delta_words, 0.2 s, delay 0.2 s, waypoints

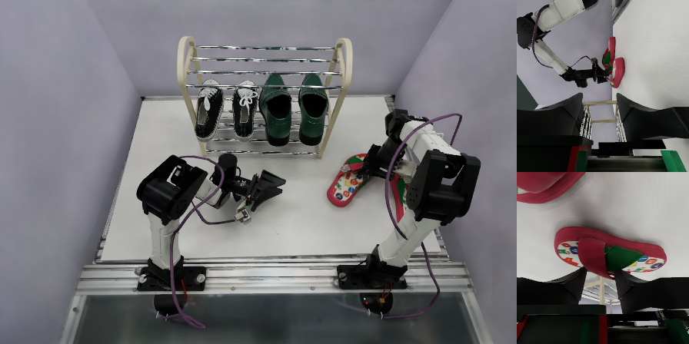R 380 788 478, 0 100 -1, -52 -1 -85, 57. L 67 747 373, 94 5 -32, -4 100 5, 70. Camera 855, 0 86 50, 100 0 0

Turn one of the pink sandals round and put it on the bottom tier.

R left 20 up 44 near 17 ccw 16 close 41 L right 0 tipaway 0 open 1
